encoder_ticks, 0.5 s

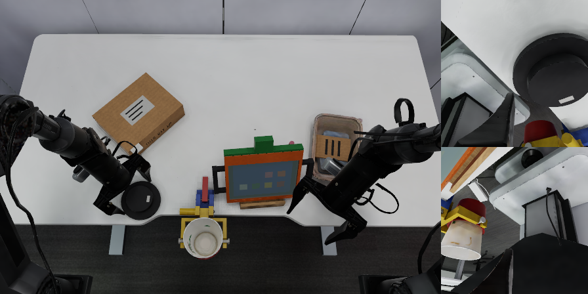R joints 9 111 -34 38 49 13, 141 -181 139, -43 41 -80, -63 -77 -6, 90. L joints -6 120 -40 -37 22 -28, 224 220 56, -15 -22 -96, 83 -56 0, 88. Camera 10 -2 857, 39 2 -92, 1 -100 -1
2148,3306,1656,2483,2604,2193,90,1975,3416,1593,1632,2299,1727,88

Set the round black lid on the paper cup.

2148,3306,1656,2483,2604,2193,90,1961,3473,1591,1523,2258,1830,88
